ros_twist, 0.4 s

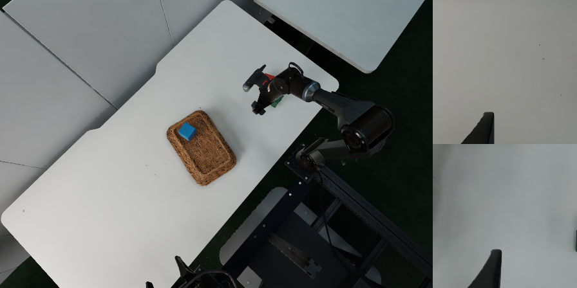R 263 -357 153, 19 -1 -98, 3 -100 1, 84. L 127 275 296, 80 -18 -57, -15 -98 9, 97. Camera 154 29 1018, 14 -16 -98, -75 -66 0

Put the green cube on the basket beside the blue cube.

right_twist: {linear: {x: -0.051, y: -0.115, z: -0.051}, angular: {x: 0.00, y: 0.00, z: 0.00}}
right_gripper: {position: 0.085}
left_twist: {linear: {x: 0.000, y: 0.000, z: 0.000}, angular: {x: 0.00, y: 0.00, z: 0.00}}
left_gripper: {position: 0.098}
